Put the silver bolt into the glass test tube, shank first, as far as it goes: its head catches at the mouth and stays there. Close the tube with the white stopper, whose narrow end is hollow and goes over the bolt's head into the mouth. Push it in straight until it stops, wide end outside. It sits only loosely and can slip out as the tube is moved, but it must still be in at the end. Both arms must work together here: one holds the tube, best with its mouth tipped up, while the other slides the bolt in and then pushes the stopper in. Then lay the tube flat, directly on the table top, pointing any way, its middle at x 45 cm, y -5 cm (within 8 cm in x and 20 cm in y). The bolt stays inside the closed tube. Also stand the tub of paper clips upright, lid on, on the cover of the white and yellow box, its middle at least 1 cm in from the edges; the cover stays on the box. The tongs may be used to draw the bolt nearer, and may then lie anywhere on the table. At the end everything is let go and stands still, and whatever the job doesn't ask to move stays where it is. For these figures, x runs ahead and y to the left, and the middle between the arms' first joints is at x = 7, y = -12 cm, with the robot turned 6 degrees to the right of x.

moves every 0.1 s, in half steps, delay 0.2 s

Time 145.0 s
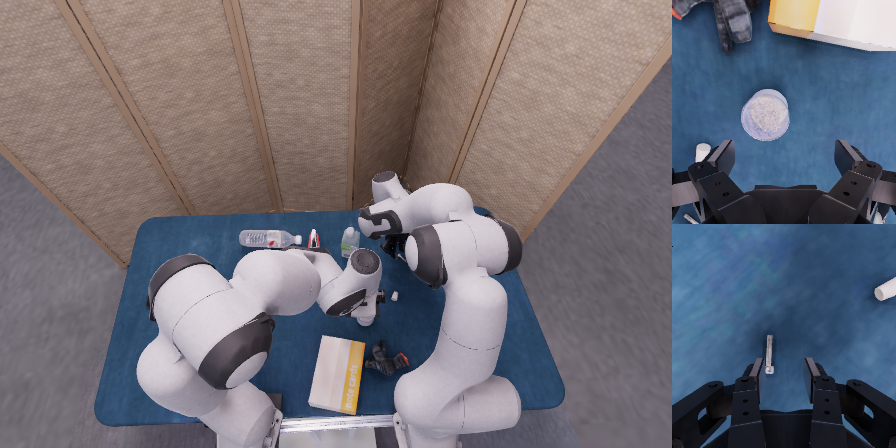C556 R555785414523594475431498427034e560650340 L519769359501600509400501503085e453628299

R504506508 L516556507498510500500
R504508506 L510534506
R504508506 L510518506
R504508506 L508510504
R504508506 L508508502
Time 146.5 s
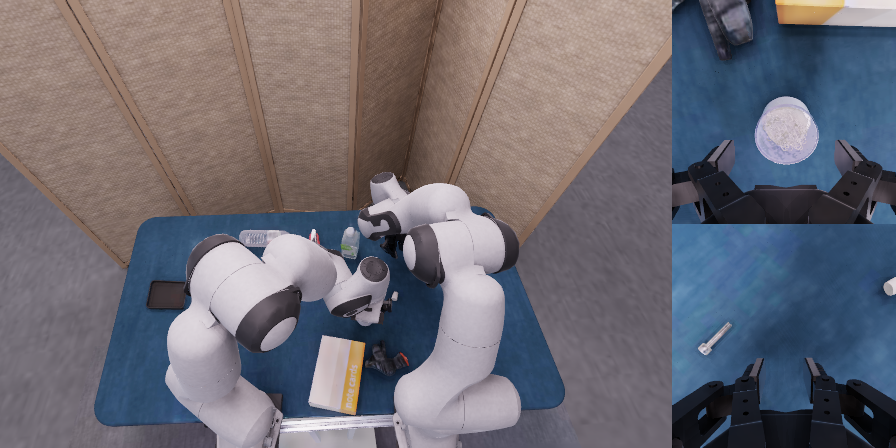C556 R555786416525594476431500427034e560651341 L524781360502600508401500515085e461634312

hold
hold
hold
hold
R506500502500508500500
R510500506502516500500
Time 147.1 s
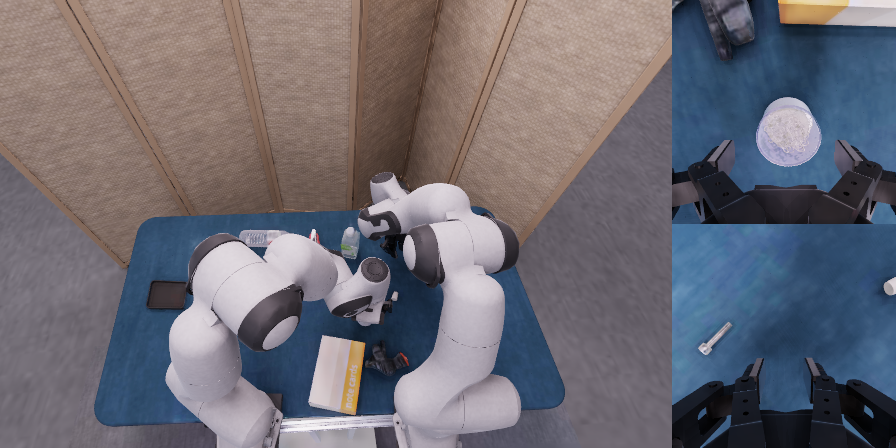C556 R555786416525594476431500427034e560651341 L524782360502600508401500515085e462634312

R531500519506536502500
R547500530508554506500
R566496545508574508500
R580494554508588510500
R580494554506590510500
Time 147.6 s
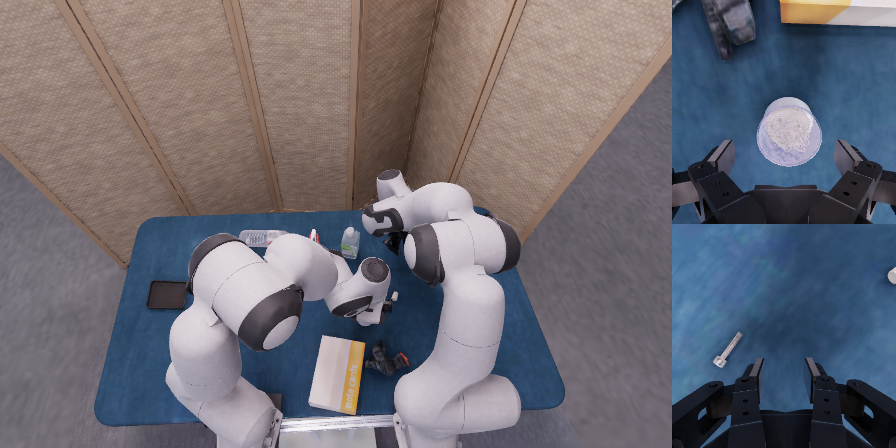C556 R560786418522595476420503441034e561651341 L524782360502600508401500515085e462634312

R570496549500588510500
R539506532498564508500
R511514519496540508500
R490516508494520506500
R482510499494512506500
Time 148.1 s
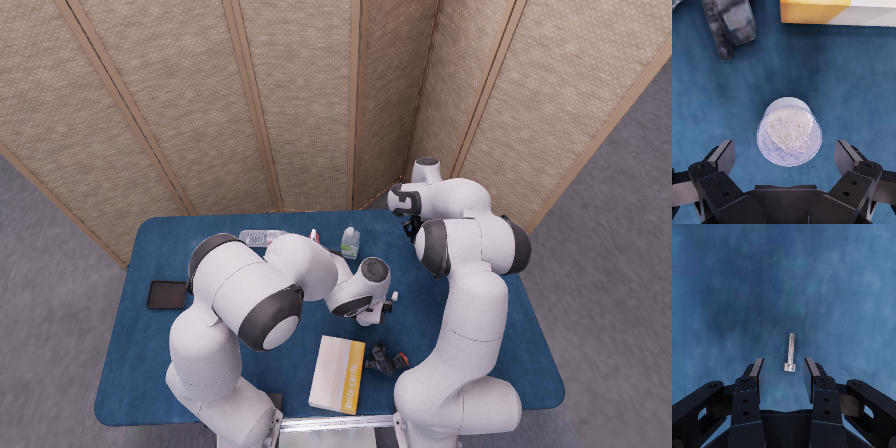C556 R575785427506597475401503486034e567655345 L524782360502600508401500515085e462634312

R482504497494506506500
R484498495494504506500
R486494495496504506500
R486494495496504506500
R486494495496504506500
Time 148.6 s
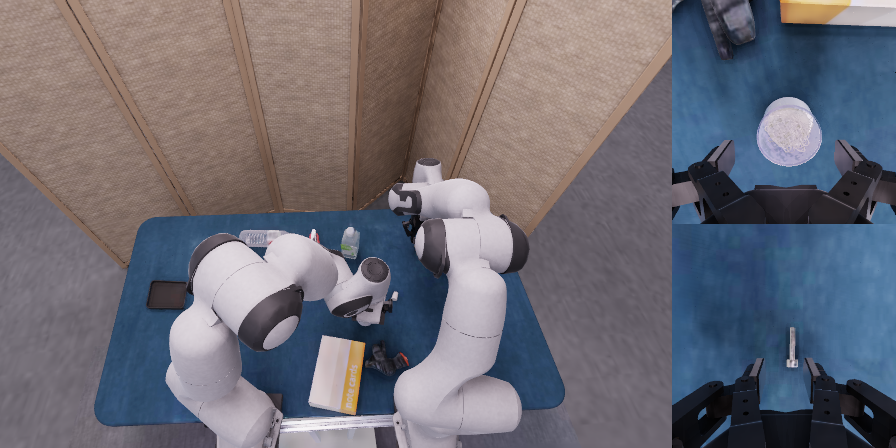C556 R575787428505596474400503491034e568657346 L524782360502600508401500515085e462634312

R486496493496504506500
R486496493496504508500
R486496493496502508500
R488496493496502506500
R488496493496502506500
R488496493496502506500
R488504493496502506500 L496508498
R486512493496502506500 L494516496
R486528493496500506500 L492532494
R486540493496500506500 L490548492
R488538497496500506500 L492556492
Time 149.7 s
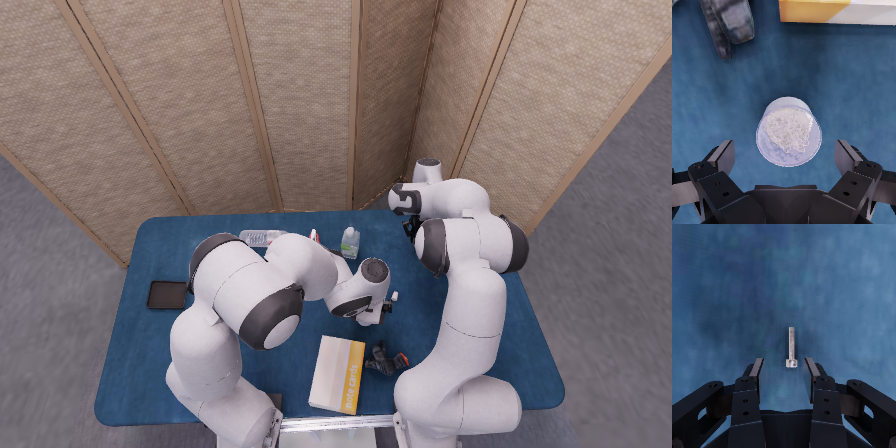C556 R575787428505596474400503492034e568658347 L524782360502600508401500515085e462635313

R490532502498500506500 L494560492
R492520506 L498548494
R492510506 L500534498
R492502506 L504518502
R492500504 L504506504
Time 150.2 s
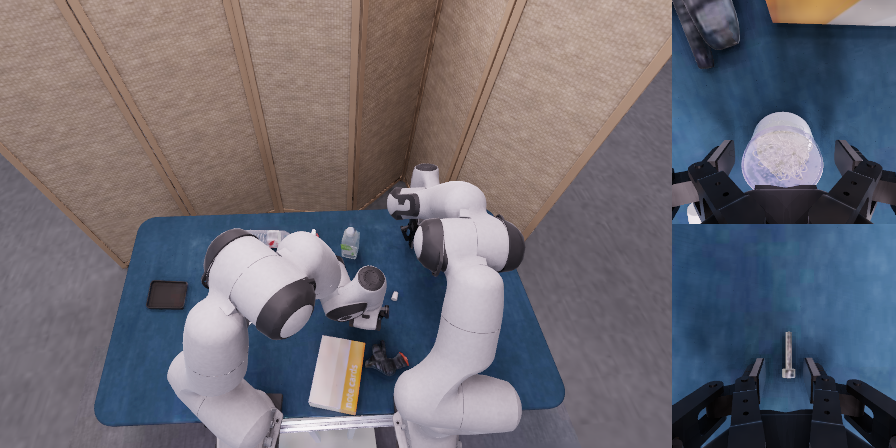C556 R574793427504596472400502492034e568661349 L523791358501600508401500515085e466638318

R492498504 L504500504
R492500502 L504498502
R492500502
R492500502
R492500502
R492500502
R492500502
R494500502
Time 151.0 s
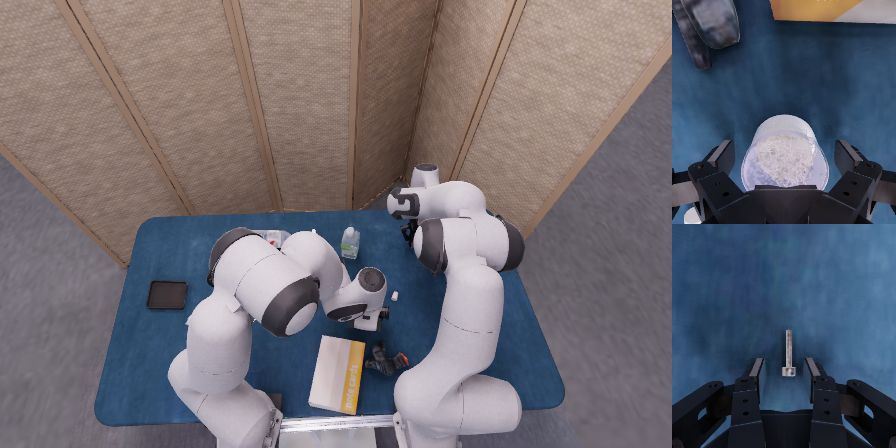C556 R574793427504596472400502492034e568661349 L523793359502600508401500515085e468640319

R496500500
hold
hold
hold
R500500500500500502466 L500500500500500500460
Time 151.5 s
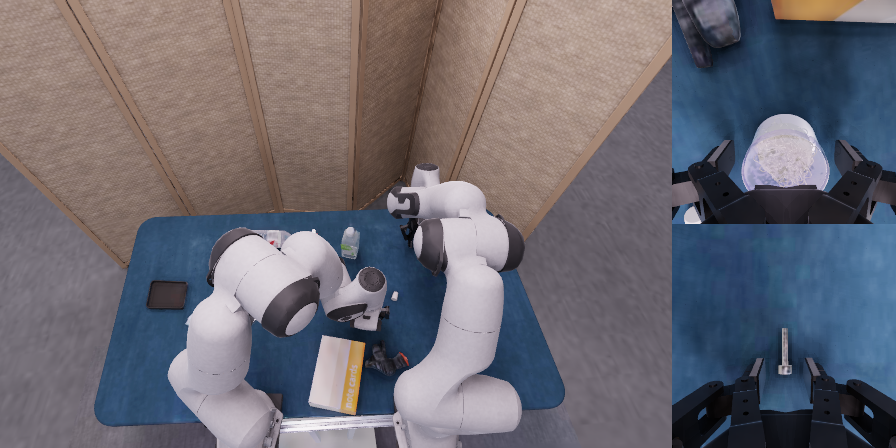C556 R573793428503596472400501492034e568661349 L523793359502600508401500515085e468640319

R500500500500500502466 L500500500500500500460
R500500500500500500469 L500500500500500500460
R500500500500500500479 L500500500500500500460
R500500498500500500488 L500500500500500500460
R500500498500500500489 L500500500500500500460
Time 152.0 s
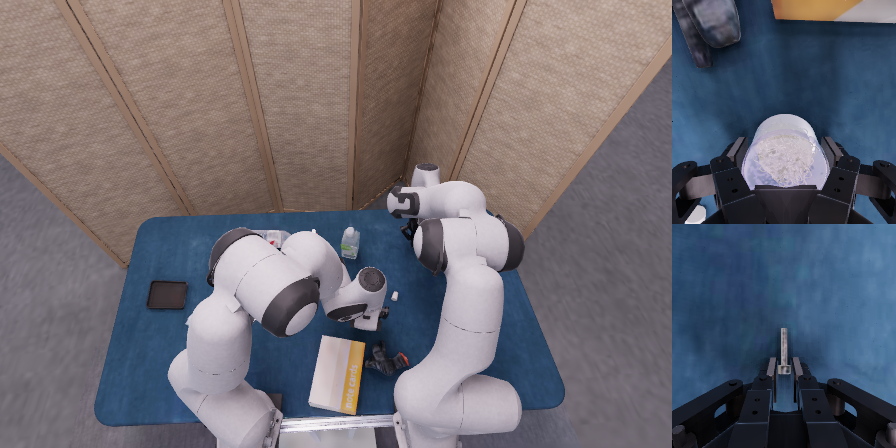C556 R573793428502596472400500492012e568661349 L523793359502600508401500515060e468640319

R500500498500500500489 L500500500500500500460
L500500500500500500460
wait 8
R500494498 L500494500
R500488498 L500488500
R500464498 L500464500
R502438498500498500490 L500442500
R496404494496476506490 L494400494500496502490
R493374488493454512490 L487368485498492502490
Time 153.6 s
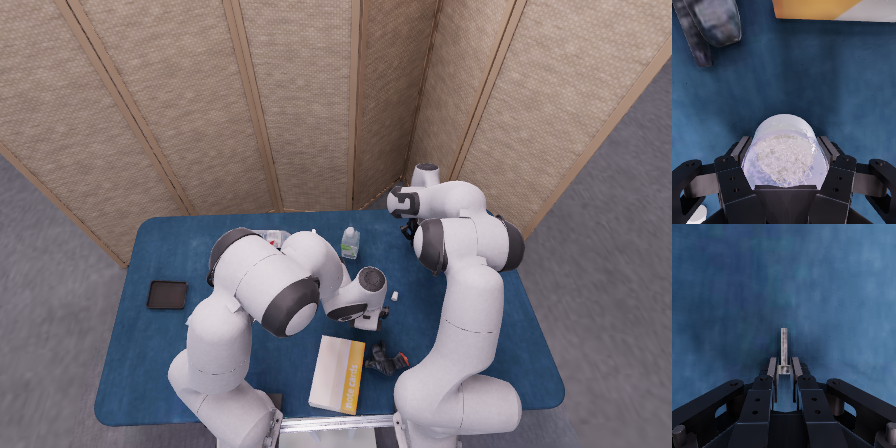C556 R573793428502596472400500492011e568660348 L524792359502600508401501514056e467639318

R485374481491434518490 L459376444498474504490
R481384477489420520490 L430398405496460504490
R479404471489412522490 L406430368496448504490
R477420467487410521490 L395450349498440506490
R478428465487408523490 L397454353500436504490
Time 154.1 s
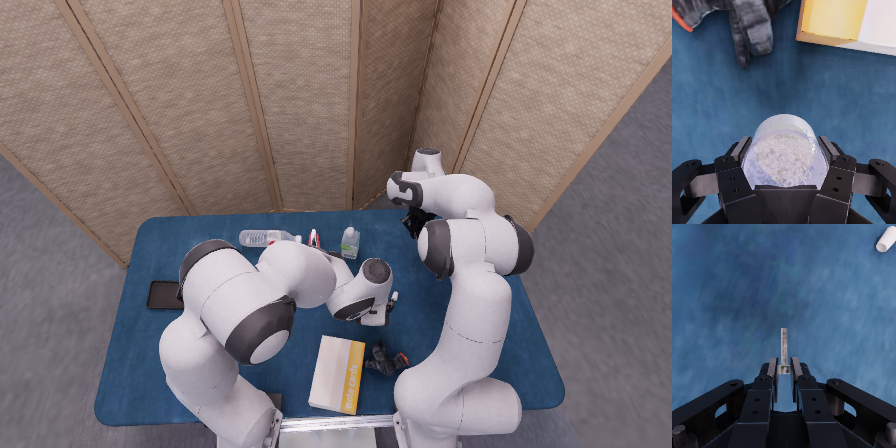C556 R570776428502596471409489460011e568654343 L524776354502600507400502500056e458631305

R478430463485408523490 L404448363504436504490
R478428463485408525490 L423466394506444502490
R478426465485408525490 L435486423508454502490
R478426465487408525490 L452512454506470502490
R477426467487410527490 L463530474504482502490
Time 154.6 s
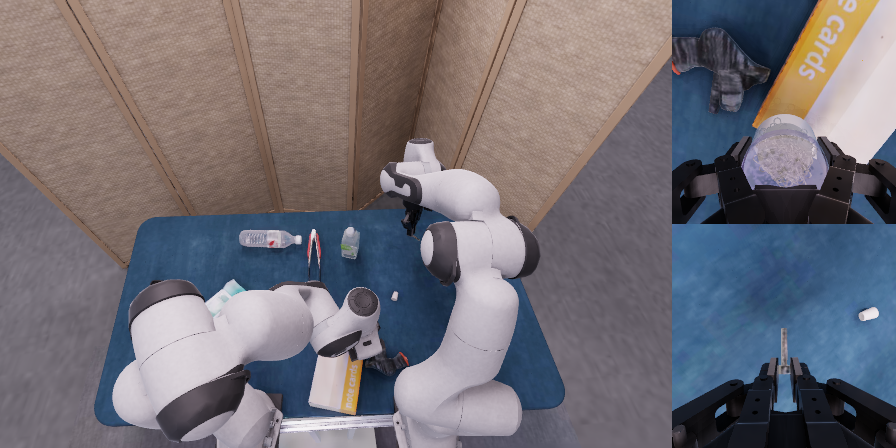C556 R563765423504594465448472419011e568649339 L512770331498600506407500464056e446626284

R477426467485410527490 L477534487502490500490
R477426467485410527490 L482534495
R479426467485410529490 L486528499
R479428469485410529490 L488522501
R481428467485412531490 L488516499
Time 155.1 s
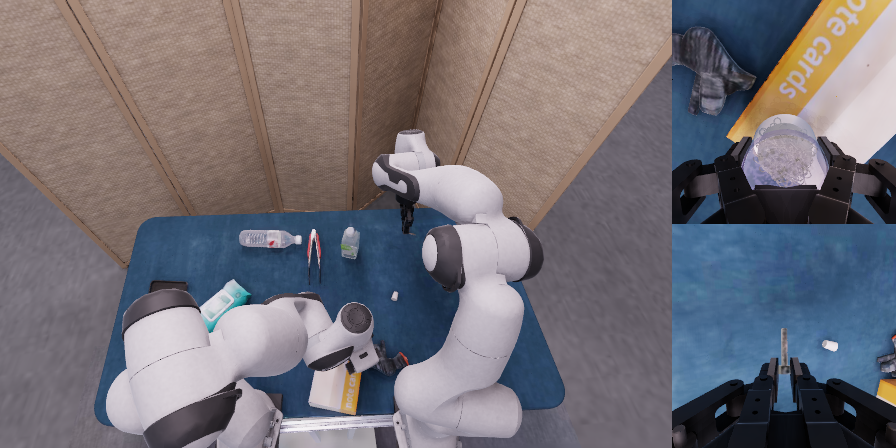C556 R556754419506592461506461408011e567646335 L508773326497600508411501455056e445626280

R481428469485412531490 L490510500
R481428469483412531490 L490508500
R481428469482412533490 L490506502
R481428469482414533490 L490506502
R481430469482414535490 L490506502
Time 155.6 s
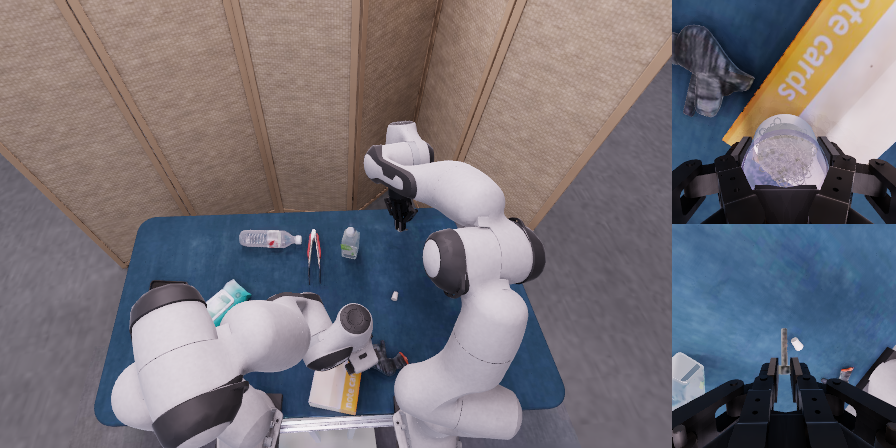C556 R550743415508590457562462431011e566643332 L508775326497600507411501454056e447626282

R483430469482414535490 L490506500
R483430471482414535490 L490506500
R483430471480414537490 L490506500
R483430471480416537490 L490506500
R483430471480416539490 L490506502
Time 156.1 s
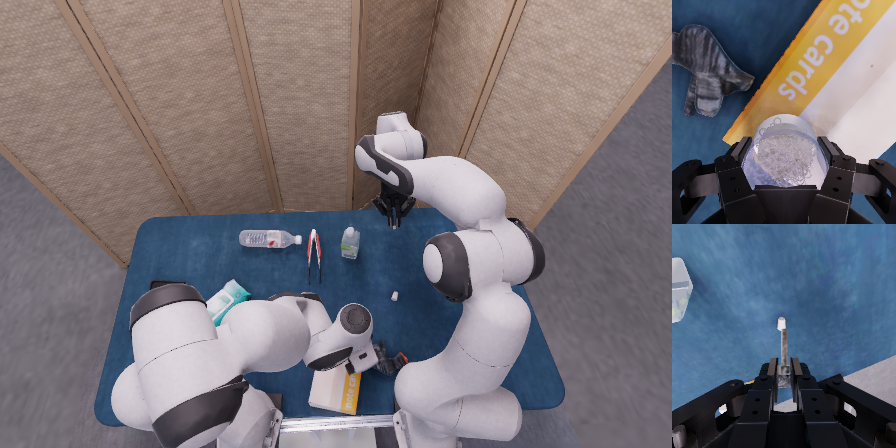C556 R544733410510588453595478478011e566642330 L508775326497600508411501454056e447626282

R485432471480416539490 L490506500
R485432473480416541490 L492504500
R485434473480418541490 L492502500
R487436473480418541490 L494502500
R487438475478418541490 L494502500
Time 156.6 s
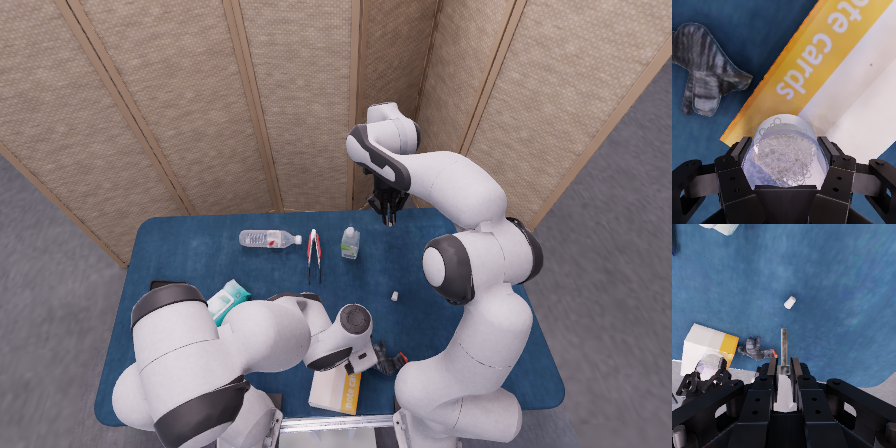C556 R538723406511585449595506531011e565641329 L507775326497600508411500454056e447626282

R491444478478422541490 L494502500
R491450480478424541490 L494502500
R497462488482440533490 L494502500
R502474492485452525490 L494502500
R506486498489472514490 L496500500
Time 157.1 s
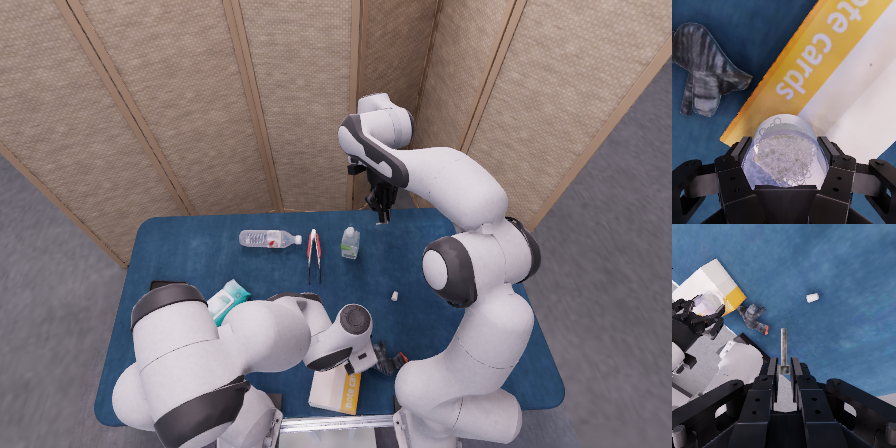C556 R534713402514583445563535569011e564641329 L507775326497600508411500454056e447626282

R508492500492484506490
R508496500494492502490
R508496500496494500490
R508494498
R508492498
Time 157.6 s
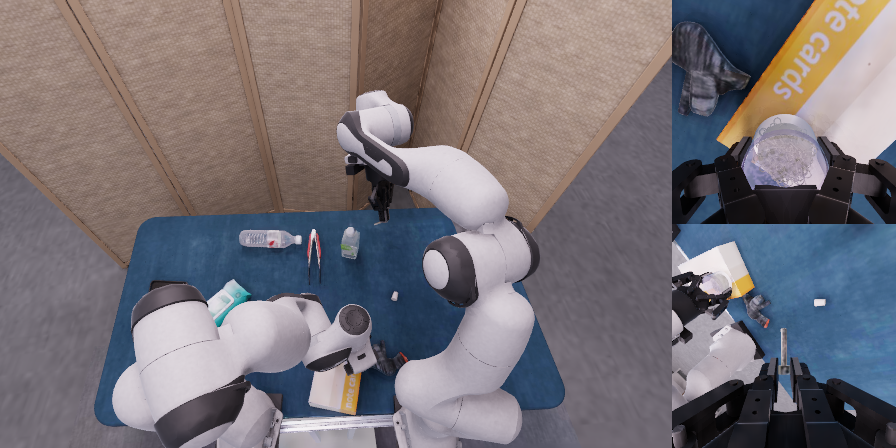C556 R534712401514582444548543576011e564641329 L507776326496600508411500454056e447626282

R508492498
R508492498
R508492498
R508492498
R506494498
R504496500
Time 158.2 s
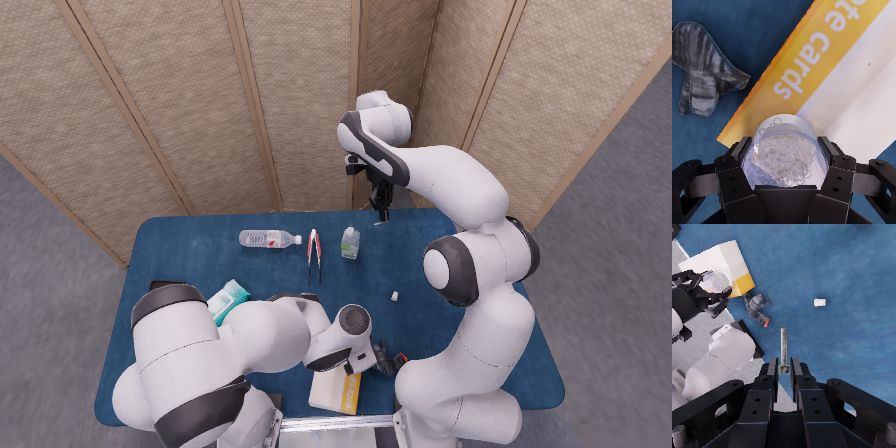C556 R534711401515582444547544577011e565641330 L507776326496600508411500454056e447626282

hold
hold
hold
L498500502500500500529
L500500502500500500529
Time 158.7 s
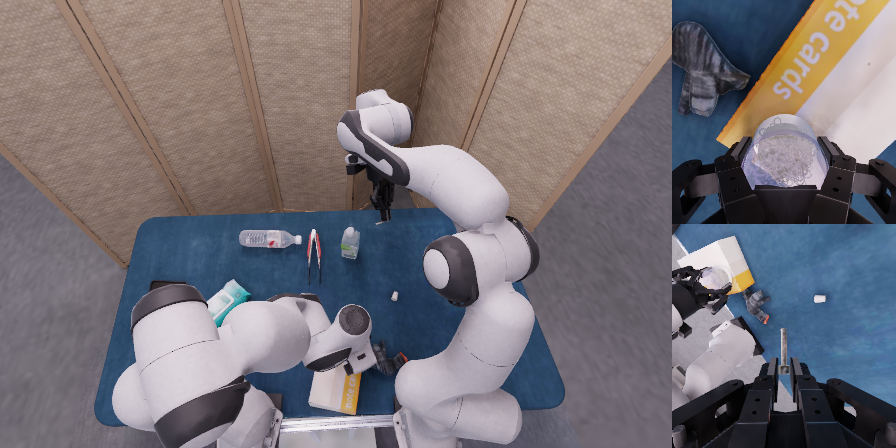C556 R535711401516581444547544577011e565641330 L506775326496600508411500454056e447626282

L500500500500500500529
L500500500500500500522
L500500500498500500513
hold
hold
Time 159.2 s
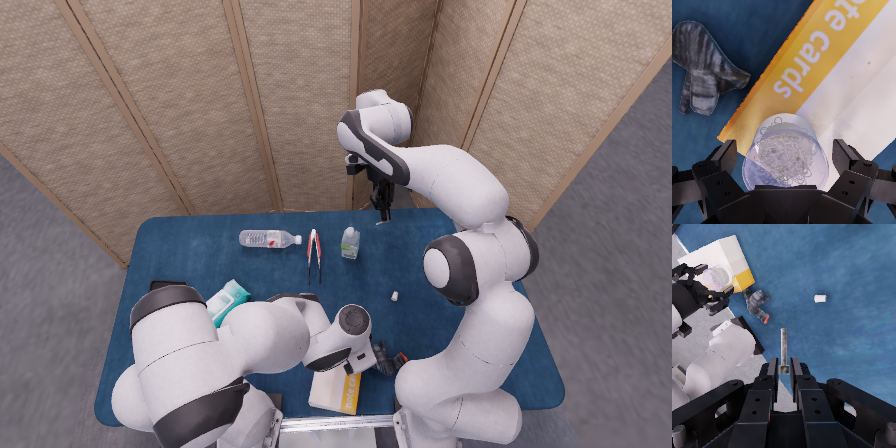C556 R535711401516581444547544576011e565642330 L506775326497600508411501454083e447626282

hold
hold
hold
hold
hold
hold
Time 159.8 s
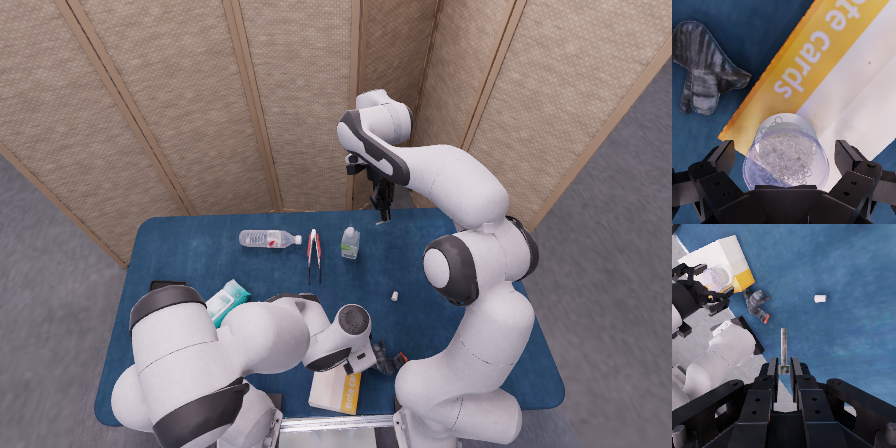C556 R535711401516581444547544576011e565642330 L507775326497600508411501454085e447626282

L498496498
L498490498
L500466496
L502440496
L504396500
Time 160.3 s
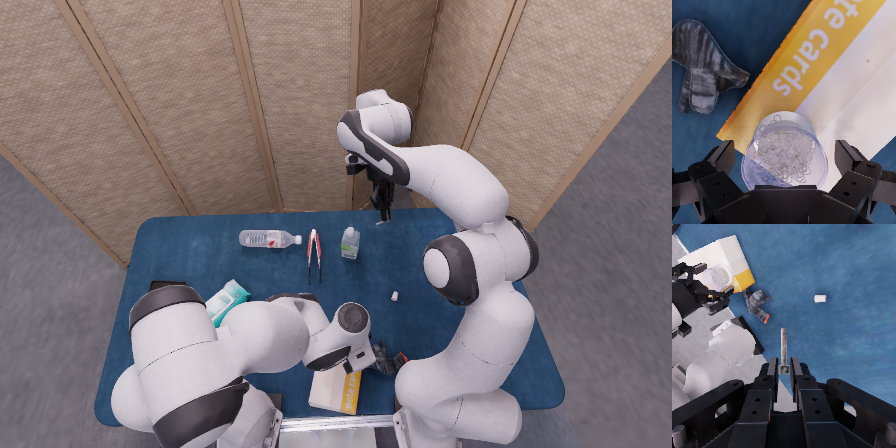C556 R535711401516581444547544576011e565642330 L506775327497600507411500454085e445626280

L506360504504498500500
L492384554508486496500
L475424601510474492500
L456480640508468492500
L440524663504468496500
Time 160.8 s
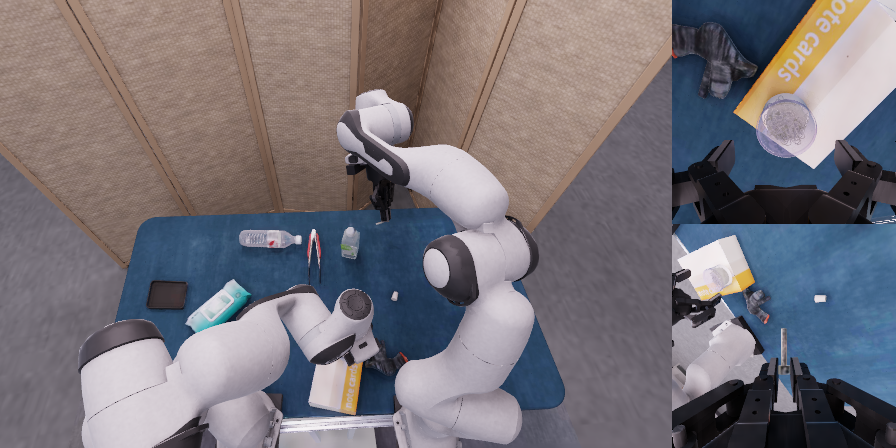C556 R535711401516581444547544577011e565642330 L506759330497600507413501451085e435626270

L440548673502470496500
L448562676500470496500
L448568672500468496500
L446570670500464494500
L433572659500454490493
